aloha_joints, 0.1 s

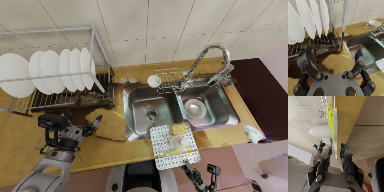R joints -127 -94 116 -78 25 -54 70, 134 -221 3, 88 47 -1, -1 0 -100, 27. L joints 127 -66 -90 -136 73 7 -12, 357 239 212, 95 -16 -25, -16 -99 -1, 121. Camera 235 13 637, 41 -4 -91, -3 -100 3
[2.211, -1.157, -1.567, -2.380, 1.277, 0.122, -0.208, 1.00, -2.222, -1.649, 2.019, -1.356, 0.437, -0.944, 1.229, 0.22]

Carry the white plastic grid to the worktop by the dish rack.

[2.211, -1.157, -1.567, -2.380, 1.277, 0.122, -0.208, 1.00, -2.203, -1.664, 2.019, -1.365, 0.408, -0.935, 1.214, 0.00]
